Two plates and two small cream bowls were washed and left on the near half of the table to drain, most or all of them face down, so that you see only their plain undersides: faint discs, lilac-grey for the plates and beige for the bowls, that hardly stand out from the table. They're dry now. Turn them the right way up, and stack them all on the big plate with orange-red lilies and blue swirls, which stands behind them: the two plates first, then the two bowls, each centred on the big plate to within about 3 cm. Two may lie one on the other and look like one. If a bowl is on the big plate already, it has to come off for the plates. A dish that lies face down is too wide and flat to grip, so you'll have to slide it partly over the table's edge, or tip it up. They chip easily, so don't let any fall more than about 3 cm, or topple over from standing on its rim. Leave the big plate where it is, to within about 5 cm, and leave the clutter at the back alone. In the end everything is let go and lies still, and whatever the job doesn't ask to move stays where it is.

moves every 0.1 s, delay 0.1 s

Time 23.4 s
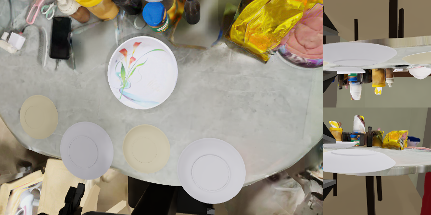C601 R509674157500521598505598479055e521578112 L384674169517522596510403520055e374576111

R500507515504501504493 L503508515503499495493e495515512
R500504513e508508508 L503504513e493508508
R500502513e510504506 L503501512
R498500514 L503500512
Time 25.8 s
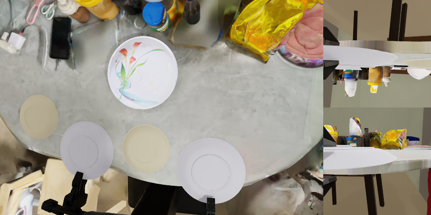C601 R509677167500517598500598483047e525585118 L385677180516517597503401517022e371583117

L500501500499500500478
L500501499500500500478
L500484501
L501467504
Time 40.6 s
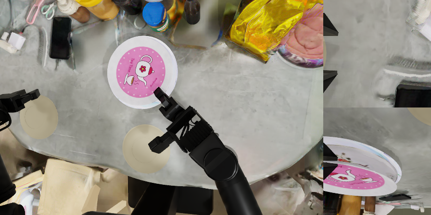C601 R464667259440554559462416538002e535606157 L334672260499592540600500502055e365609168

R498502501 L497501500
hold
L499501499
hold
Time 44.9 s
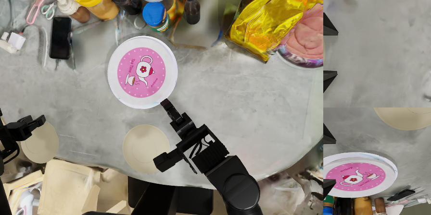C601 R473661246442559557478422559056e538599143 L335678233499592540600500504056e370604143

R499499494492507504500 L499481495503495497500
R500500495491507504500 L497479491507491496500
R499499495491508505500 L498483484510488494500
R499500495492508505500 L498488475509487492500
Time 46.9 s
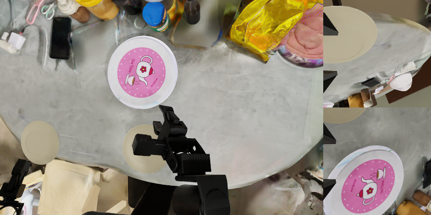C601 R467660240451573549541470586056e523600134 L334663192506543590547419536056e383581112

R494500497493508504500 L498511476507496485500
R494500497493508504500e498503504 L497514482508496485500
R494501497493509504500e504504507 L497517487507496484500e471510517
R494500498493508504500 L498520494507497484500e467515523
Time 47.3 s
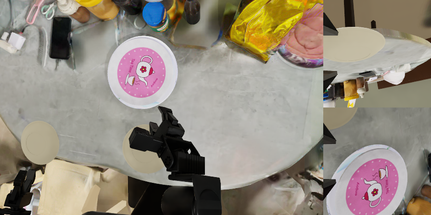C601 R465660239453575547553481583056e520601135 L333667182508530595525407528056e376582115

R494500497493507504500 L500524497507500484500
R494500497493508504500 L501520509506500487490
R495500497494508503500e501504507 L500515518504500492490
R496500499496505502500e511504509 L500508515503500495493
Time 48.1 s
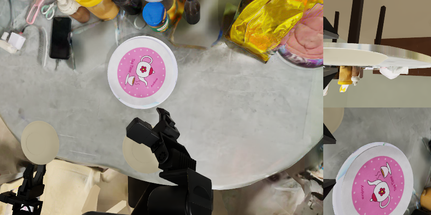C601 R461660237456578544568497574056e518604139 L334677186511518598502402518046e365592128

R501501499 L501499508
R499500499499501500500 L500499508
R499501499498502501500 L500500507
R499501499e506502506 L500500507
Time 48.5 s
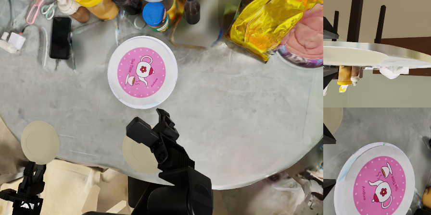C601 R461660237456579544569499572056e520604140 L334677188511518598502402518046e365593129

R500501499499501500500e510502507 L501499506
L501499504e496497499
Le495497500
hold
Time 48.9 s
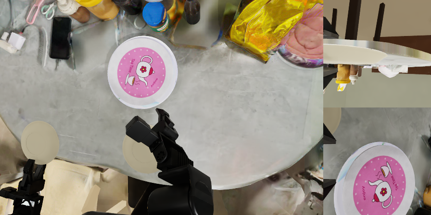C601 R461659237456579544570499571056e521605142 L334677191510517598502401517046e365593129

hold
hold
hold
hold
hold
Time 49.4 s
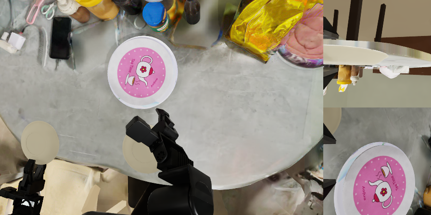C601 R461660237456579543570500571056e522605142 L334677190511517598502401517046e364592129

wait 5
R499500501e499501501
R494499502500500501500e500502504
R488498505501500503500e501503507
R483497506501500504500e502505511
R479496507502499504500e503506514
R475495508502498504500e503507518
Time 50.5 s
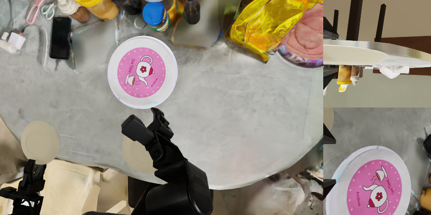C601 R455659238453577544570502571056e522606145 L334677190511517598502402517046e364592129

R472495507501498504500e503508521
R470495506501499504500e504508524
R469495504501498504500e505507525
R470496501500497503500e505507527
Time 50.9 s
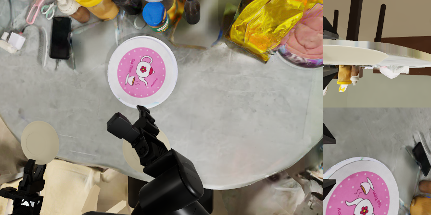C601 R443658239447573544569506572056e523609153 L334677190511517598502402517046e364592129

R472497499500497502500e505506529
R474498497499497501500e505505530
R478499495499497499500e505504532
R482500494499497498500e506502532
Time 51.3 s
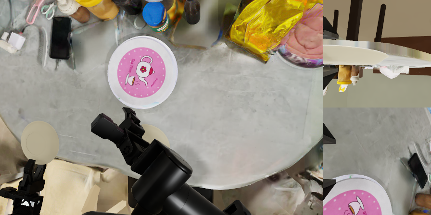C601 R432657237444573540566510574056e525611165 L334677190511517598502402517046e364592129

R486503491498496497500e506501532
R491505490498496495500e506499532
R495505490498496494500e505498531
R500506491498496493500e505497530
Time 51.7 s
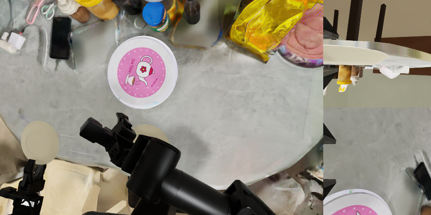C601 R427659232446577534563510577056e528611177 L334677190511517598502402517046e364592129

R504507492498497493500e505496528
R507507493498497492500e506495526
R510506494499497492500e505495524
R511505496499497492500e505494521
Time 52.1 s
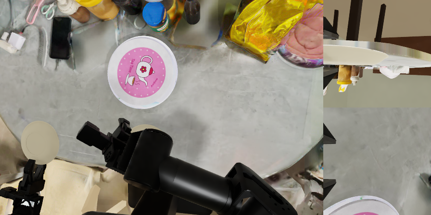C601 R429662227454584529561506579056e529610188 L334677190511517598502402517046e364592129

R512505496499498493500e504494519
R511504499500498494500e504495516
R510504499500498495500e503496512
R507502500500499496500e502497509
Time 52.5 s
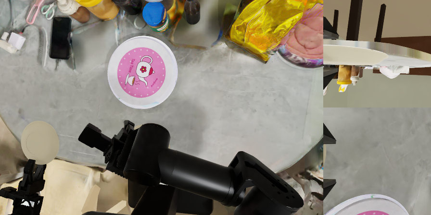C601 R433664225461588526559502581056e531607194 L334677190511517598502402517046e364592129

R504501500e501498506
Re500499503
hold
hold
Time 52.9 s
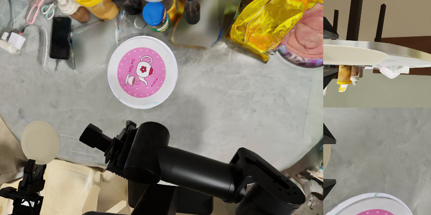C601 R435664225464589526558500581056e531607196 L334677190511517598502402517046e364592129

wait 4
R499502499
R498503498499499499500
R497504498
R496502499
R497503498
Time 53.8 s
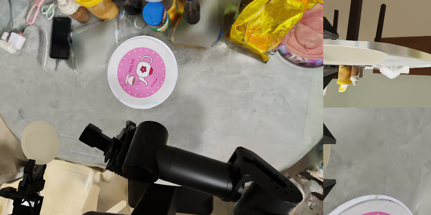C601 R434666224464590525558500582056e530607197 L334677190511517598502402517046e364592129

R496503498
R496504497499499499500
R496503497
R496503498
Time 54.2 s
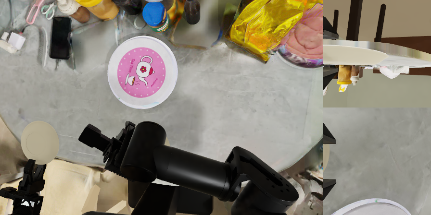C601 R433667224465590524557500582056e529607197 L334677190511517598502402517046e364592129

R497503498
R496503498500499500500
R497503498e498499505
R497503498
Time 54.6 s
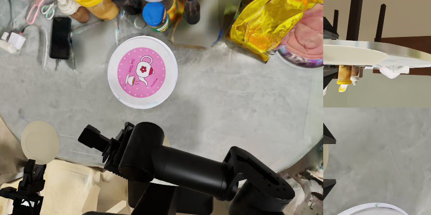C601 R432668223465591524557500582056e528608197 L334677190511517598502402517046e364592129

R497504498500499499500
R496504498
R497502499
R497502498499499499500
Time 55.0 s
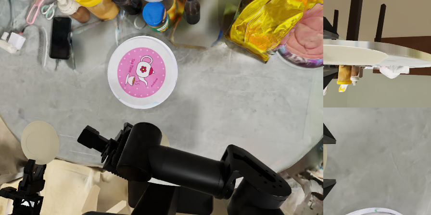C601 R431670222465591524556500583056e527608198 L334677190511517598502402517046e364592129

R496503498
R496503498
R497503498
R496503498
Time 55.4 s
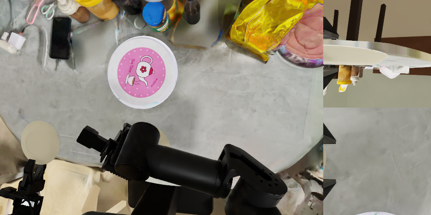C601 R430671221466591523556500583056e525608198 L334677190511517598502402517046e364592129

R496504497500499499500
R496504497
R497502498
R497503498499499500500
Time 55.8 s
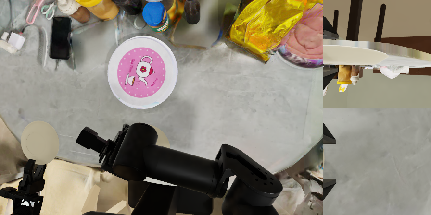C601 R429673220467592522555499584056e524608198 L334677190511517598502402517046e364592129

R497504498
R497504499
R497502499
R498503499
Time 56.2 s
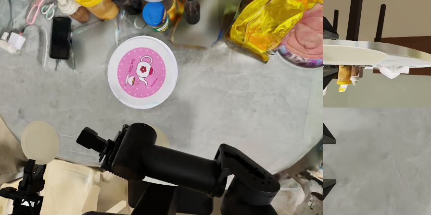C601 R428674220467592521554500584056e523609198 L334677190511517598502402517046e364592129

R498505500
R499506500e499498506
R499503500e499498506
R501503500
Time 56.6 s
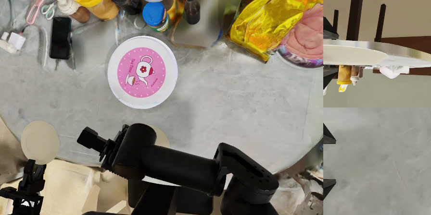C601 R427676220467592521554500584056e523608199 L334677190511517598502402517046e364592129

R500504500
R500504500
R500503500
R499503500
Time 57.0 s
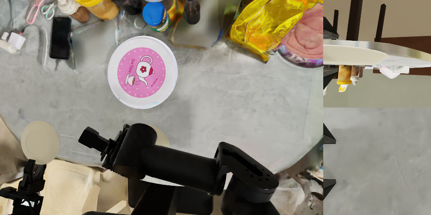C601 R428677220467592521554500584056e523608200 L334677190511517598502402517046e364592129

R500503500
R500502500
R499503500
R500500500
